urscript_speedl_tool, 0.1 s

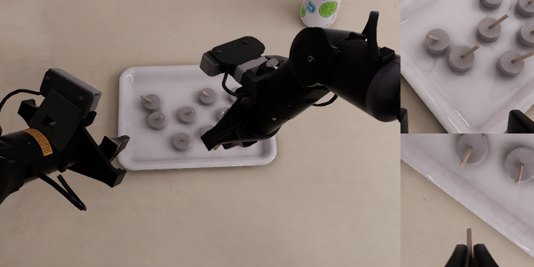R 55 582 266, -39 92 -1, 76 33 56, 3. L -119 576 271, 43 72 55, 79 0 -61, 59. Camera 696, 2 91 42, 100 -3 0

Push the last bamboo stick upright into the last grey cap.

speedl(in_tool([-0.025, 0.034, -0.014, -0.35, 0.15, 0.02]), a=5) # right
rq_move(255) # right
speedl(in_tool([-0.018, -0.077, -0.036, 0.17, -0.23, -0.26]), a=5) # left
rq_move(103) # left
